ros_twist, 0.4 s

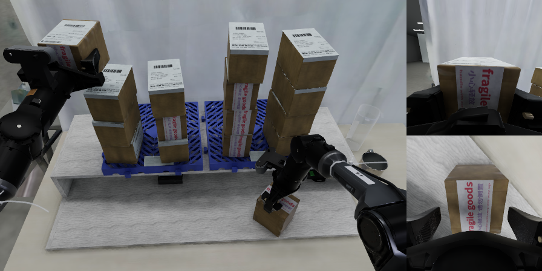R 322 -219 132, 8 9 -99, -72 69 0, 99. L 418 252 518, 98 -14 10, -14 -99 1, 77. Camera -131 0 828, 71 -1 -71, -2 -100 0

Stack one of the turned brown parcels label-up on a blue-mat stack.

right_twist: {linear: {x: -0.001, y: -0.001, z: -0.036}, angular: {x: -0.05, y: 0.06, z: -0.01}}
right_gripper: {position: 0.100}
left_twist: {linear: {x: 0.093, y: -0.044, z: -0.048}, angular: {x: -0.01, y: 0.02, z: 0.13}}
left_gripper: {position: 0.060}
